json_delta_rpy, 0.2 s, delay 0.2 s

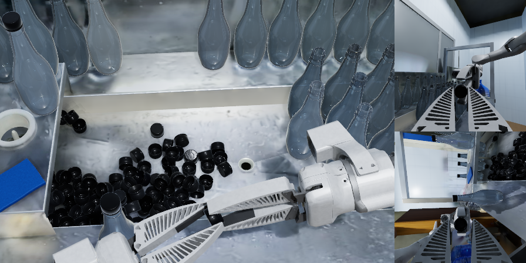R 381 -38 286, -11 98 -19, 5 -19 -98, 49. L 375 -18 281, 39 -90 18, -92 -39 3, 28. Camera 20 17 981, 59 -3 -81, -6 -100 0

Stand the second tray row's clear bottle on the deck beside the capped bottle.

{"right": {"position": {"x": -0.1, "y": -19.4, "z": 2.8}, "rotation": {"roll": -0.1, "pitch": 0.3, "yaw": 0.1}}, "left": {"position": {"x": 1.2, "y": -0.6, "z": -0.4}, "rotation": {"roll": 0.1, "pitch": 0.5, "yaw": 0.4}, "grip": 0.00}}
